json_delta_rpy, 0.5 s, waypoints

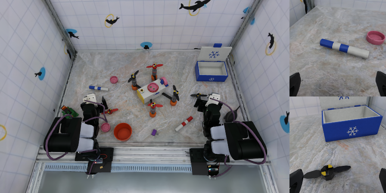R 305 -323 88, 94 -18 -28, -20 -98 -5, 92. L 302 333 72, 92 18 -34, 20 -98 3, 92. Camera -172 14 950, 49 2 -87, 1 -100 -2

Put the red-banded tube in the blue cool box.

{"right": {"position": {"x": -14.3, "y": 17.7, "z": -10.6}, "rotation": {"roll": 6.3, "pitch": 11.7, "yaw": -5.5}, "grip": 0.93}, "left": {"position": {"x": 6.6, "y": -73.5, "z": 12.8}, "rotation": {"roll": 2.7, "pitch": 8.3, "yaw": -17.9}}}
